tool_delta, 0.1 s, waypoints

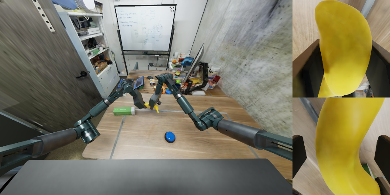R 59 568 470, -12 99 8, -50 1 -86, 65. L -17 571 473, 46 88 9, -20 0 98, 32. Base. Camera 721, -1 70 71, 100 1 0

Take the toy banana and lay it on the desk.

R502501486499501499501 L500500500499500501468 B500500500
